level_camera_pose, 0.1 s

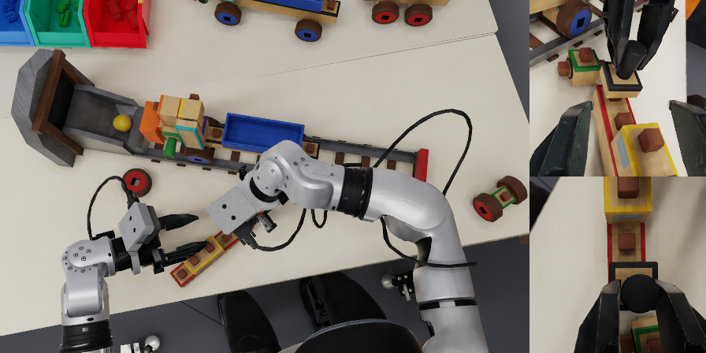R -40 736 106, -40 86 -32, -63 0 77, 18. L -107 719 84, 89 34 31, 42 -31 -85, 43. Camera 822, 0 97 23, 100 0 0
R490684277460586468437500577018 L473680271589534531542469415043

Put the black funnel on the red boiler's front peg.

R491686276460586468437500577000
